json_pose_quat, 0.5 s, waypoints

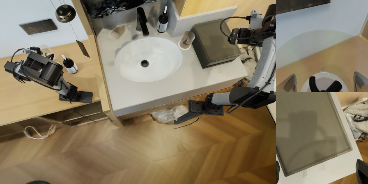R 275 -446 321, 48 0 -88, -1 -100 0, 98. L 209 578 131, 93 -14 -35, -13 -99 3, 68. Camera -237 13 980, 30 1 -95, 8 -100 2
{"right": {"position": [0.275, -0.446, 0.321], "rotation": [0.001, 0.969, -0.003, 0.246], "gripper": 0.098}, "left": {"position": [0.209, 0.578, 0.131], "rotation": [0.051, 0.821, -0.047, 0.566], "gripper": 0.068}}

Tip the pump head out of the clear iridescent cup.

{"left": {"position": [0.220, 0.489, 0.268], "rotation": [0.019, 0.878, 0.026, 0.477], "gripper": 0.028}}
